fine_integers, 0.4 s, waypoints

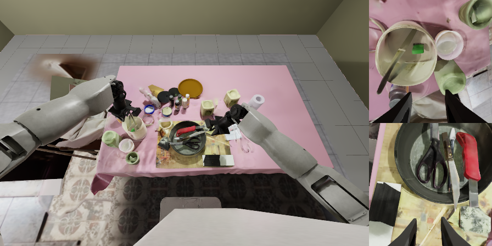R 496 -99 170, -9 46 -88, 98 17 -1, 27. L 556 378 235, -17 9 -98, -92 34 19, 37. Base. Head 0 62. Camera 157 62 930, 46 -1 -89, -1 -100 1
49639,-9925,17038,-17577,-20902,-4305,2737,55607,37823,23478,17373,-25009,-2616,3702,0,0,0,8,10876

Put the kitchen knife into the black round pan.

49570,-9773,17043,-17590,-20894,-4296,2833,55665,37812,23497,17252,-25050,-2564,3727,0,0,0,0,10884
